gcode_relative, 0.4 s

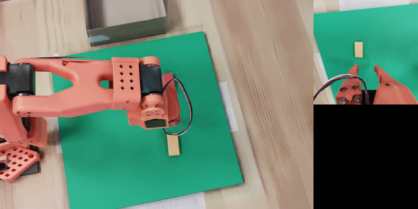R 214 -25 50, 2 0 -100, -100 8 -2, 27. Camera 173 -204 664, 6 32 -95, 98 -19 0

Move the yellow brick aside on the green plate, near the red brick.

G91 G1 X4.2 Y-17.8 Z-4.4 A0.0 B0.4 C-2.5 S39.0
